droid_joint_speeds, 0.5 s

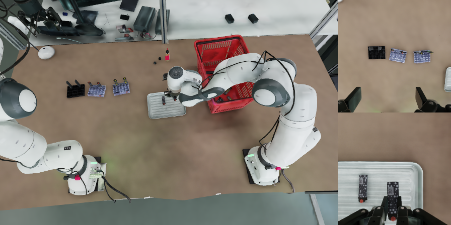R joints 30 32 22 -110 -32 143 67, 425 -37 78, 18 -1 -98, 12 -99 3, 19. L joints 10 4 -10 -78 1 81 -4, 556 552 531, -1 -1 -100, 10 -99 1, 88. Camera -175 15 1166, 41 -1 -91, -5 -100 -1

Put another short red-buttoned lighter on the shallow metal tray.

[0.04, 0.12, -0.05, 0.04, -0.05, 0.07, 0.03, 1.00, 0.00, 0.00, 0.00, 0.00, 0.00, 0.00, 0.00, 0.00]
